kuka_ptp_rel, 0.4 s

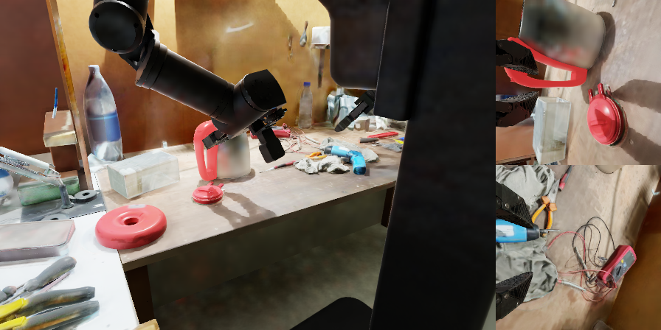R joints 38 -19 -14 -133 1 47 27, 307 -320 104, 61 17 -77, 37 -93 9, 69. L joints -49 49 -123 -119 -118 43 -88, 332 173 134, 80 13 -59, -23 97 -11, 29. Camera -434 573 410, 77 -52 -37, -56 -83 0

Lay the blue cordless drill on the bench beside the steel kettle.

R: PTP_REL {A1 3.80, A2 -0.03, A3 0.76, A4 -1.25, A5 1.35, A6 -0.85, A7 -0.98}
R: GRIP(62.8)
L: PTP_REL {A1 -0.06, A2 1.75, A3 1.55, A4 -3.22, A5 -0.62, A6 -2.54, A7 -0.86}
L: GRIP(29.7)
